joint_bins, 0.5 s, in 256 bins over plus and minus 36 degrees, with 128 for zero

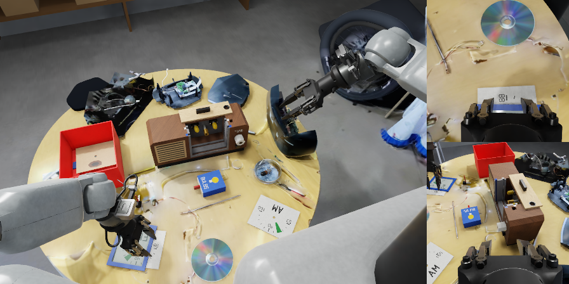R joints -13 23 -19 90 33 -26 -65, 527 -214 225, 22 66 -72, 96 -29 3, 47. L joints -43 -37 119 -98 -21 -6 40, 338 261 22, -16 -30 -94, -88 47 0, 50. Camera -6 195 891, 58 -20 -79, -33 -94 0

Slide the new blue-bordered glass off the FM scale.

128 128 128 128 128 128 128 131 132 126 128 131 128 127 125 144
